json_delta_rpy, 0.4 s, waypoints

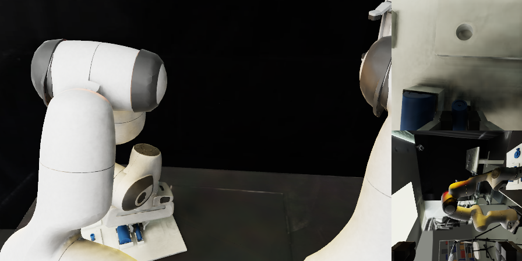R 401 -310 615, -40 91 -11, 4 -10 -99, 78. L 391 232 34, -3 17 -99, 42 -89 -16, 13. Camera -387 31 880, 84 3 -54, 4 -100 0

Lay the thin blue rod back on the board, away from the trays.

{"right": {"position": {"x": 0.4, "y": 0.2, "z": 0.0}, "rotation": {"roll": -0.1, "pitch": 0.1, "yaw": -0.2}}, "left": {"position": {"x": -4.2, "y": -1.6, "z": 14.3}, "rotation": {"roll": 0.0, "pitch": 0.5, "yaw": -0.6}, "grip": 0.00}}
